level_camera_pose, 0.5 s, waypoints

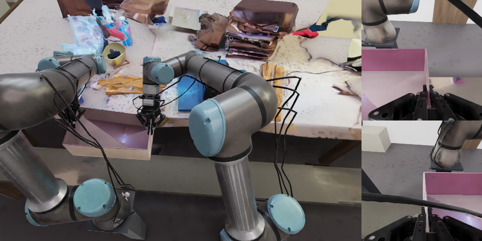R -126 837 487, -6 77 -64, -100 -2 7, 6. L -482 832 512, -5 79 -61, -100 -2 6, 6. Camera 1158, 1 84 55, 100 -1 0
R468709372494577436400498507006 L380708378495579439400498506006

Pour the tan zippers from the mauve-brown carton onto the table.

R467717365494573431400499507000 L378716372495575434400499506000
